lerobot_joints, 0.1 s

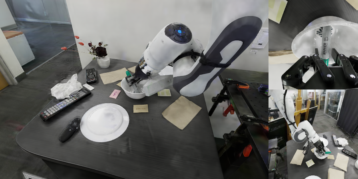R joints 40 57 -37 -127 8 194 56, 605 -81 56, 41 -40 -82, 70 72 0, 39. Camera 503 438 441, 15 -76 -63, -98 -20 2
{"j1.pos": 39.7, "j2.pos": 56.7, "j3.pos": -37.2, "j4.pos": -127.1, "j5.pos": 8.4, "j6.pos": 193.8, "j7.pos": 56.0, "grip.pos": 44}

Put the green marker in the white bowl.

{"j1.pos": 47.0, "j2.pos": 49.1, "j3.pos": -42.2, "j4.pos": -134.1, "j5.pos": 8.4, "j6.pos": 191.4, "j7.pos": 55.1, "grip.pos": 44}
